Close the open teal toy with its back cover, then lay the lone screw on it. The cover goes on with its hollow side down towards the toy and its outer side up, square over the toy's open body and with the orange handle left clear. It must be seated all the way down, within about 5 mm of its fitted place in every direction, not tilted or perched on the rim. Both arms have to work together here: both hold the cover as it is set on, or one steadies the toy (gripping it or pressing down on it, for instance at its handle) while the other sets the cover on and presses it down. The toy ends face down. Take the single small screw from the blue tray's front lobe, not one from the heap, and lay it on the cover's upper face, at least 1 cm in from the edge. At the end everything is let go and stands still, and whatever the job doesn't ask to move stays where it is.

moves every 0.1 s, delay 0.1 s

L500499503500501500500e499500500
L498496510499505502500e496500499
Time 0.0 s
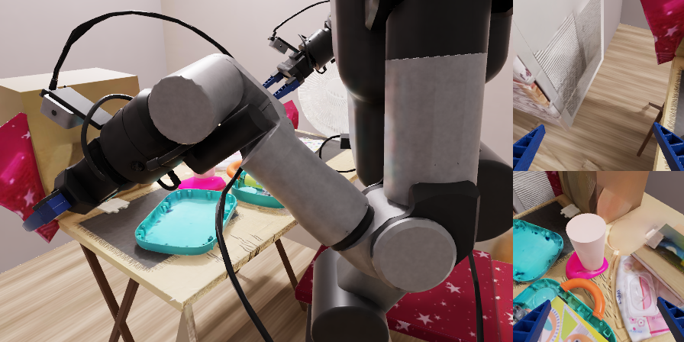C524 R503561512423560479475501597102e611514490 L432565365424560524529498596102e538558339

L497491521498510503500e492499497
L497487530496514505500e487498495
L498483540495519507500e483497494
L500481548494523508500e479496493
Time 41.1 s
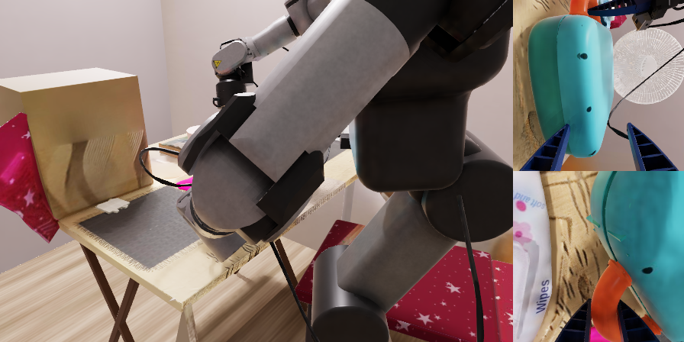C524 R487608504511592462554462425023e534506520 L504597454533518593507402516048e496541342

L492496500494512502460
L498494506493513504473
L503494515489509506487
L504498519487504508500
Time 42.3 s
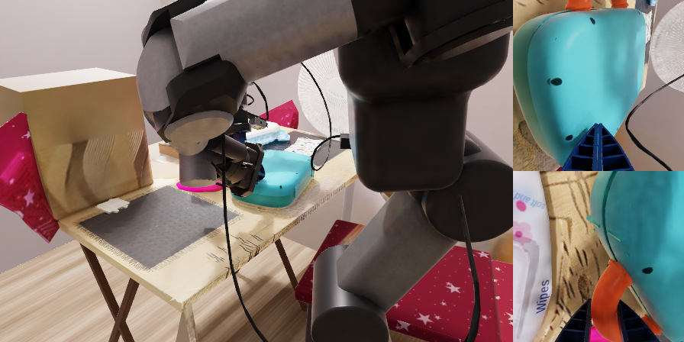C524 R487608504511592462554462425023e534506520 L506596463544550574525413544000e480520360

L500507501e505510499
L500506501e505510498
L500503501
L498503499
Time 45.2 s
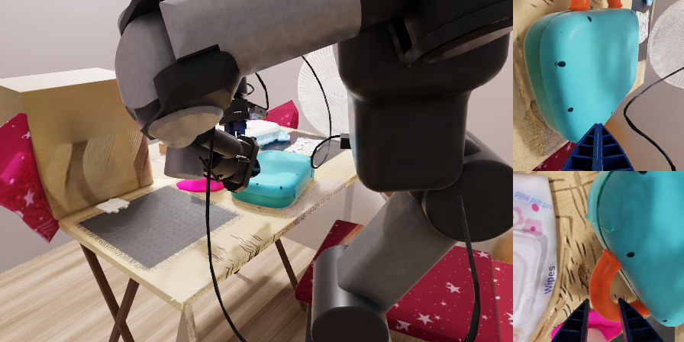C524 R487600506511592462554462425023e536501522 L503590456544551574525414544000e477515351

R500484505 L496488496
R498483505 L496489496
R499489503 L498493498
R498495501 L499496500
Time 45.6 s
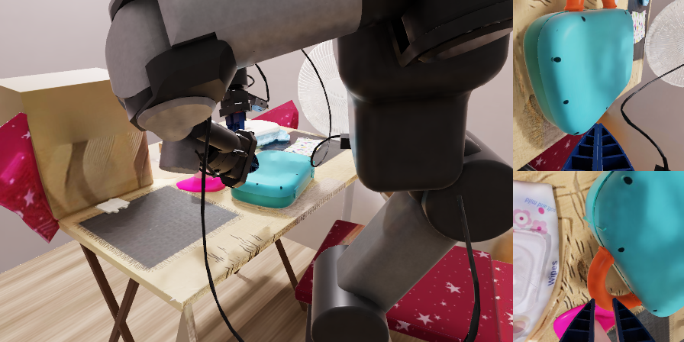C524 R487594508511592462554462425017e537498523 L501586454544551574525414544000e476513349

R499498500 L500497501
R498498501 L499497501
R498498501 L499497501
R499498501 L500498501
hold
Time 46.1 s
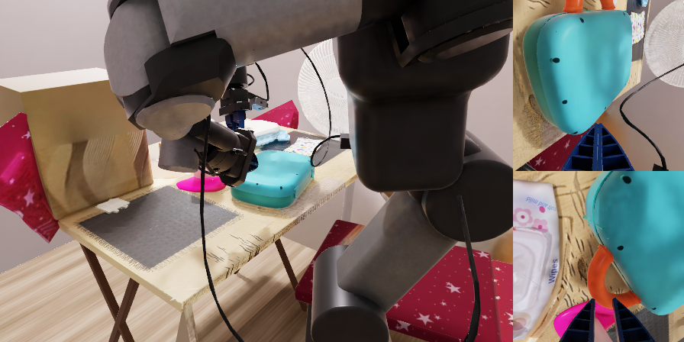C524 R487594508511592462554462425017e537498523 L501586454544551574525414544000e476512348

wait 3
Re501499500
R503500500499504499500e504499501
R506500501498509498500e507499502
R510501503497514496500e511499503
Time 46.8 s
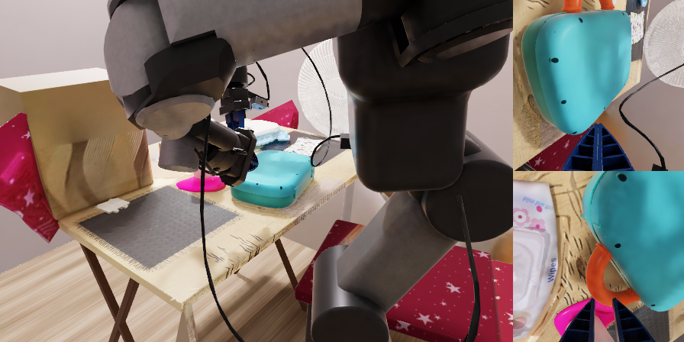C524 R487593508510591460551461423017e538497523 L501585454544551574525414544000e476512348

R512501503496518495500e514498504
R514500506496522494500e517497505
R517499508495526493500e520495505
R517498510494529492500e521493505
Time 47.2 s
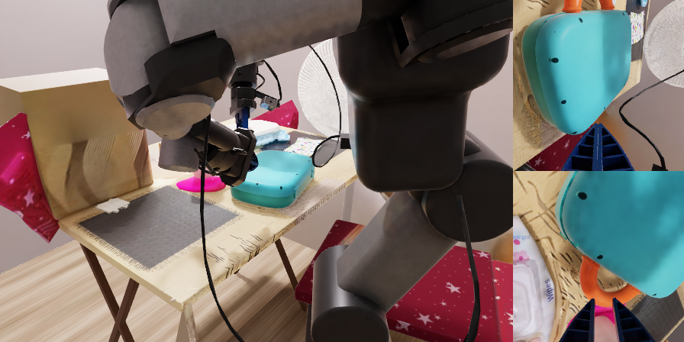C524 R491593509503588452523453415017e544496525 L501585454544551574525414544000e476512348

R518497514494532490500e521491504
R517495518494535489500e522489504
R517494523495537488500e522486503
R517492526495538488500e521484502
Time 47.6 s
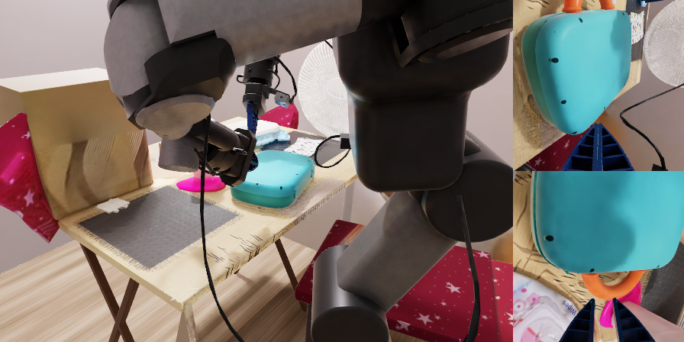C524 R496590514489583445474444421017e552492526 L501585454544551574525414544000e476512348

R516490529494540487500e520482501
R516489533494542487500e517480500
R515488538494542487500e514478499
R516488540494542486500e510477498
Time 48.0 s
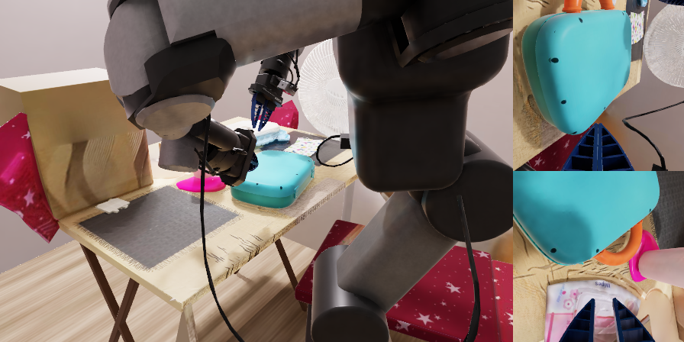C524 R500584526470581449426447459017e560484527 L501585454544551574525414544000e476512348

R513488543494543487500e506476498
R512487542494543488500e502476497
R512488543494543488500e499476496
R512490542493542489500e494479496
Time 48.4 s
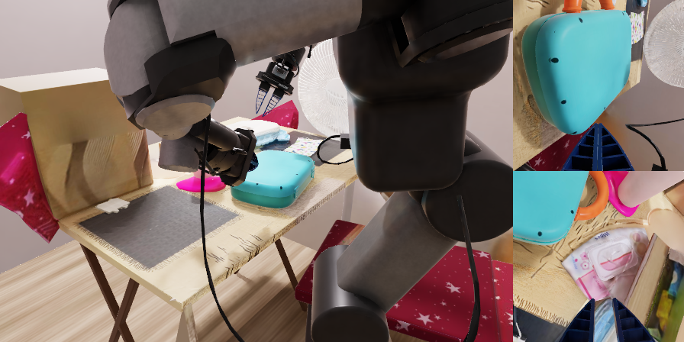C524 R503578543455582464411460521017e562474526 L501585454544551574525414544000e476512348

R511492541494541490500e491482496
R510494541494541491500e487483496
R508496536493539492500e483487497
R511502533493539492500e479490497
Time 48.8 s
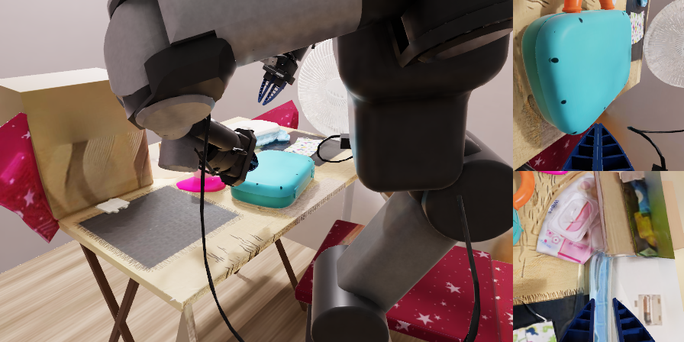C524 R505574560449585485437476574017e558467524 L501585454544551574525414544000e476512348

R514508532493539492500e477494497
R514511527494537493500e478498498
R515514524494535494500e479502498
R516517519494534495500e479506499
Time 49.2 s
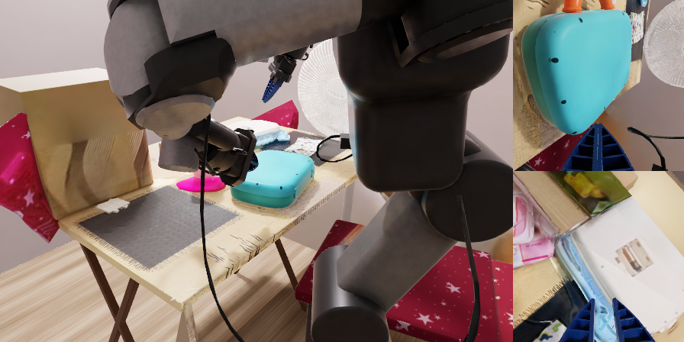C524 R508575572452588502482487597017e550464523 L501585454544551574525414544000e476512348

R519521517495533495500e480509499
R520523513495531496500e482511499
R522524509495529497500e484513500
R524524507495527497500e486514500
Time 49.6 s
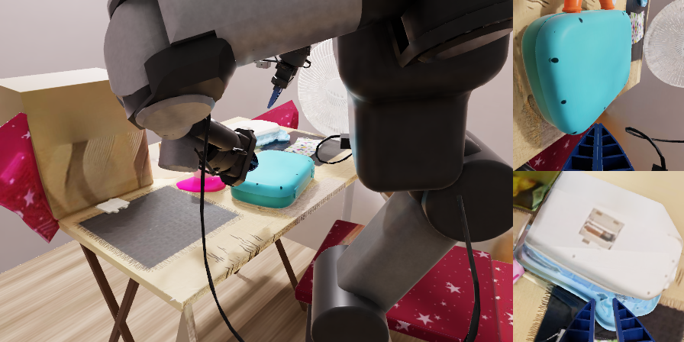C524 R514583580462591518536497593017e541468523 L501585454544551574525414544000e476512348

R524524505496525496500e488515500
R523522505497522496500e490514500
R521519502498519498500e492513500
R521516502499516498500e494511500
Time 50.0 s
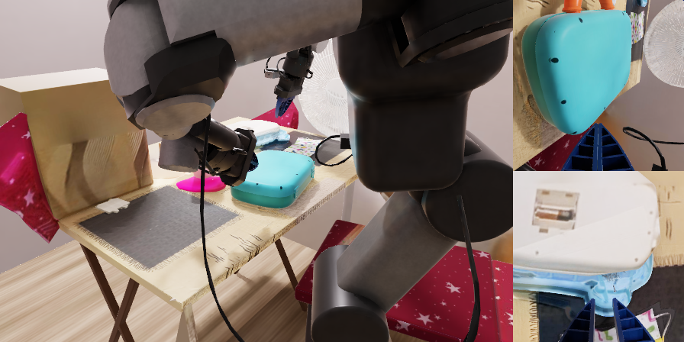C524 R522592582472593524567500574017e536474523 L501585454544551574525414544000e476512348

R518514499498513498500e495510500
R513511499499509498500e497508500
R509506500500505498500e498504500
R504503500e499502500
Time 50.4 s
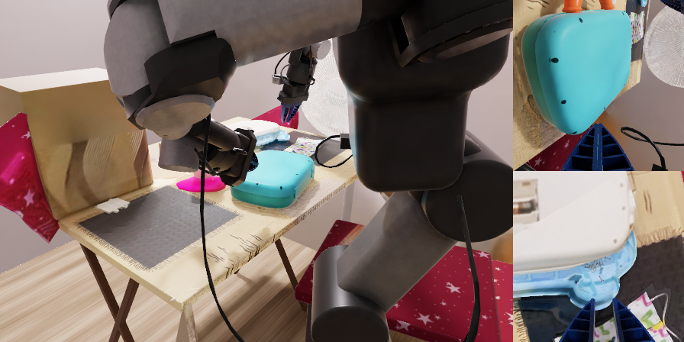C524 R527597582479594527578500562017e534477523 L501585454544551574525414544000e476512348

R503501501
R502500501
hold
hold
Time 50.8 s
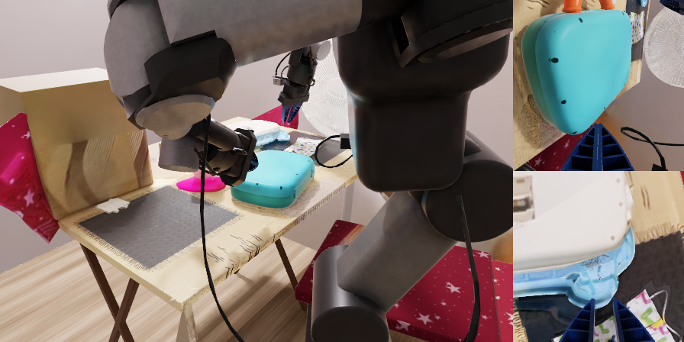C524 R528598581479594527579500561017e534478523 L501585454544551574525414544000e476512348

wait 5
R499502502500498500500e500504501
R497508507501495500500e498514501
R496517509501491500500e496526501
R497526506501488499500e498536500
R501531500500488499500e502538499
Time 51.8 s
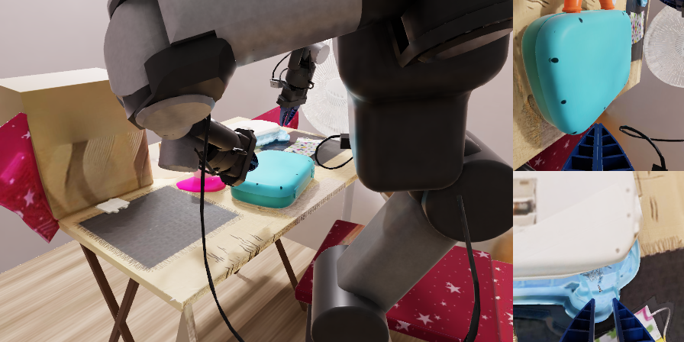C524 R526602584476594526573499569017e533485523 L501585454544551574525414544000e476512348

R503530495498491499500e505535499
R506521495498495499500e506524499
R504509498e504510500
R503502499
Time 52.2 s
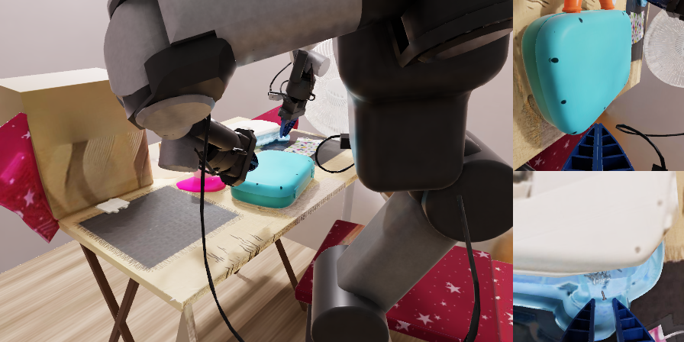C524 R526611583474594522565500576017e534496522 L501585454544551574525414544000e476512348

R501501500
R501500500
hold
hold
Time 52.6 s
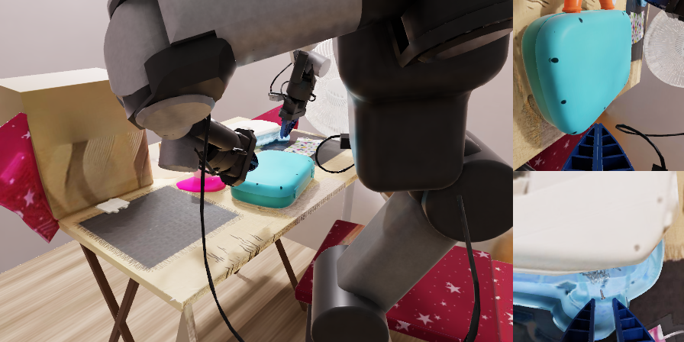C524 R526612583474594522564500576017e535497522 L501585454544551574525414544000e476512348

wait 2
R500501500
R500503500500499500500
R500504501
R499504500
R499504500
R499504500500499500500
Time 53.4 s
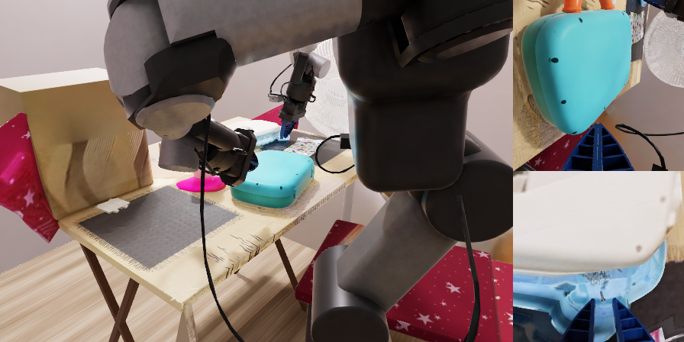C524 R526613583474594522564500577017e535498522 L501585454544551574525414544000e476512348

R500504500
R499504500
R499504500500499500500
R499503499
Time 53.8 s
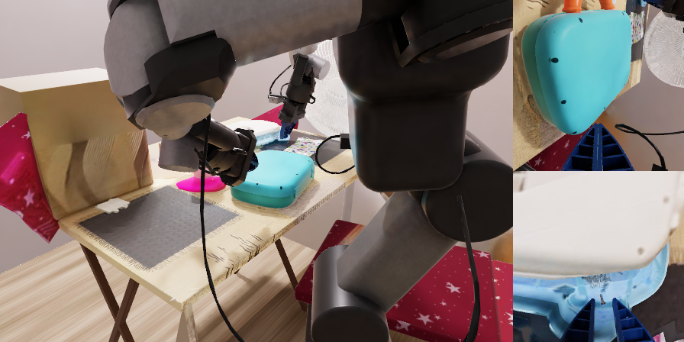C524 R526614584474594522563500578017e535500522 L501585454544551574525414544000e476512348

R500503498
R500503498
R500503498
R500503497
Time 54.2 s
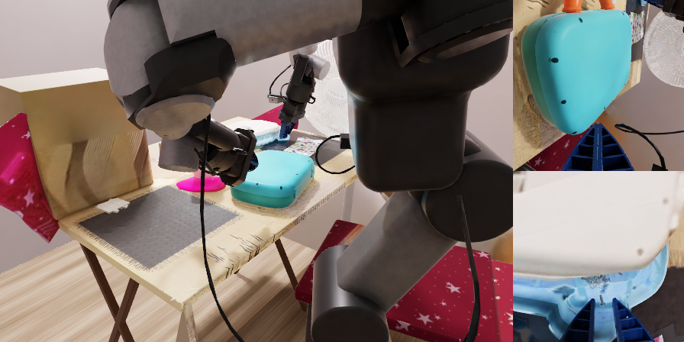C524 R526614584474594522563499578017e536500522 L501585454544551574525414544000e476512348

R500503497
R500503497
R500503497
R500503497
R500503497
R500503497
R500503497
R500503497
R499500497
R499498497
R499500498
R499502500
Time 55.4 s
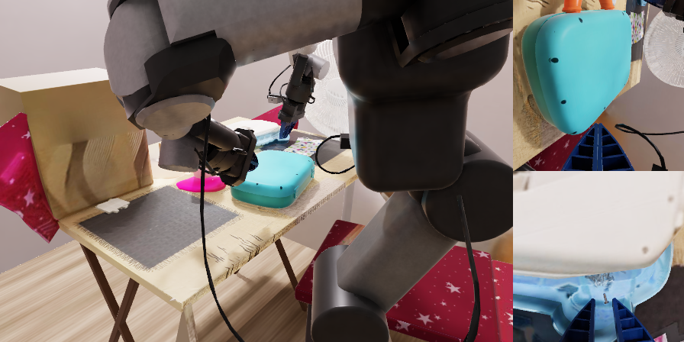C524 R525614584474594521563500578017e535500522 L501585454544551574525414544000e476512348

R500503500
R500502499500500500495
R500502499499500500495
R501502499499500500495
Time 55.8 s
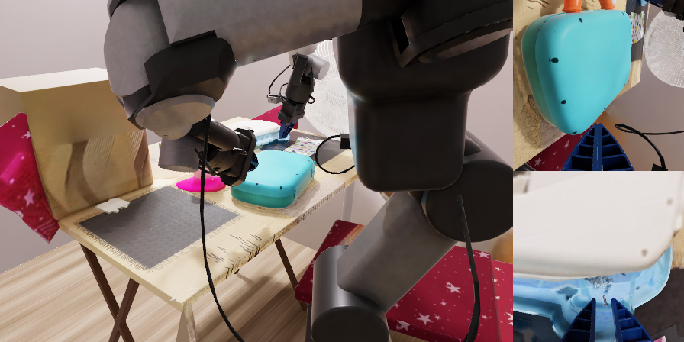C524 R525614584473594522563500578014e535500522 L501585454544551574525414544000e476512348

R501502499500499500495
R501501498500500500495
R501501498500500500495
R502501499500500499495
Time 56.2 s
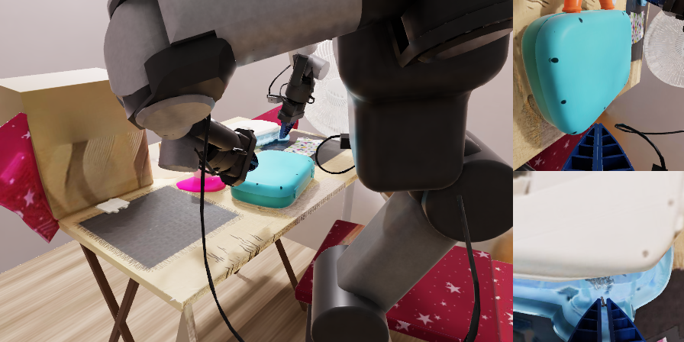C524 R525614584473594522562500578004e536500522 L501585454544551574525414544000e476512348

R502501499
R501501499
R501501499
R501501499499500500507
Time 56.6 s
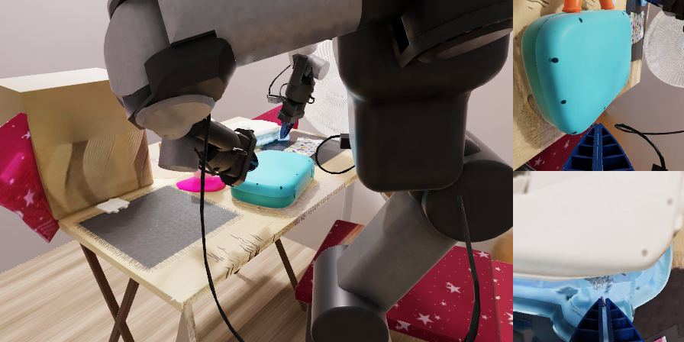C524 R525614584473594522563500578003e535500522 L501585454544551574525414544000e476512348

R501501499
hold
hold
hold
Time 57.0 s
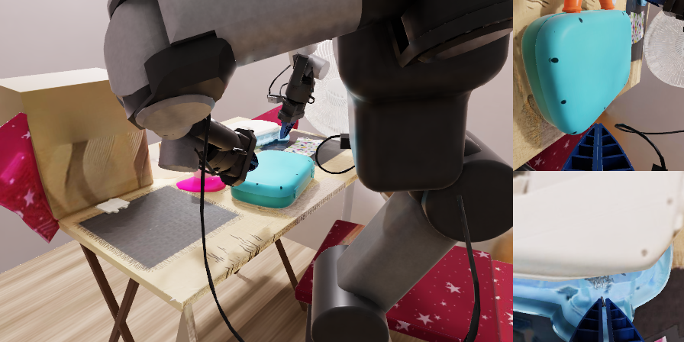C524 R525614584473594521563500578003e536500522 L501585454544551574525414544000e476512348

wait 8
R501495499
R501489499
R499487501
R497486503
R499484502
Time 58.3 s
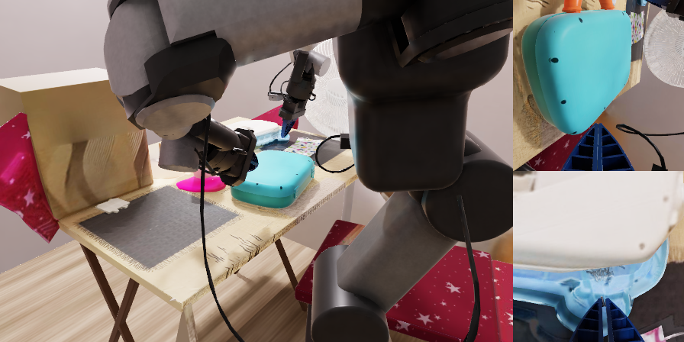C524 R526611583474594520562500578003e535496522 L501585454544551574525414544000e476512348

R500483502
R499487502
R497493502
R498496502
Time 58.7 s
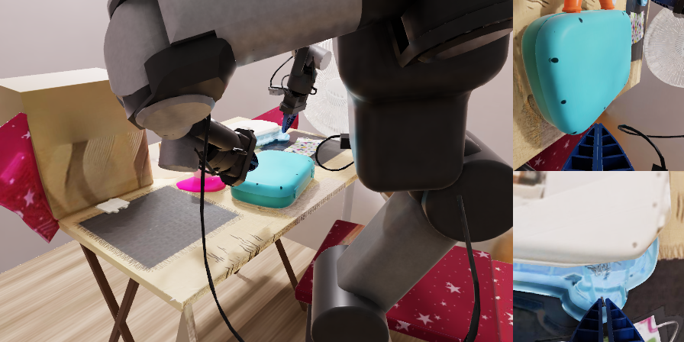C524 R526606583474594520562500578003e535491523 L501585454544551574525414544000e476512348

R499497502
R499498503
R498498502
R499498502
R499498502
